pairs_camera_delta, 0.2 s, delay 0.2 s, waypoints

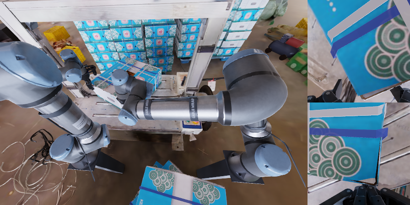R -187 28 753, -12 47 88, 88 46 -13, 0. L -516 -141 906, -5 45 89, 49 79 -37, 88. Camera 757, -4 -60 -80

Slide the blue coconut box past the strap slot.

R: position x=+0 y=+2 z=-1 rotation rx=+0.0 ry=+0.1 rz=+0.0 grip=-1 | L: position x=+0 y=+0 z=+0 rotation rx=+0.5 ry=-0.2 rz=+0.2 grip=-1
